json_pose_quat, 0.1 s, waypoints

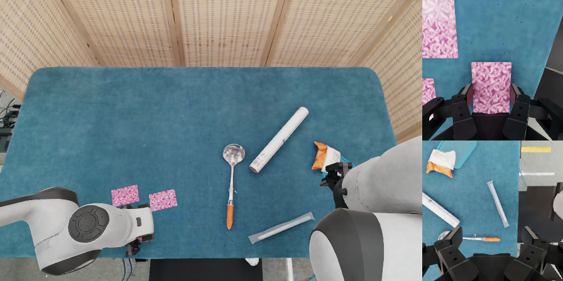R 329 -243 322, 1 -1 -100, -100 -5 -1, 85. L 263 226 33, 0 -1 -100, -96 -29 1, 53. Camera 243 -3 873, 37 2 -93, 6 -100 0
{"right": {"position": [0.329, -0.243, 0.322], "rotation": [0.001, 0.723, -0.691, 0.007], "gripper": 0.085}, "left": {"position": [0.263, 0.226, 0.033], "rotation": [0.006, 0.802, -0.597, 0.003], "gripper": 0.053}}

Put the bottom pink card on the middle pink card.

{"left": {"position": [0.308, 0.199, 0.047], "rotation": [0.004, 0.801, -0.599, 0.003], "gripper": 0.044}}
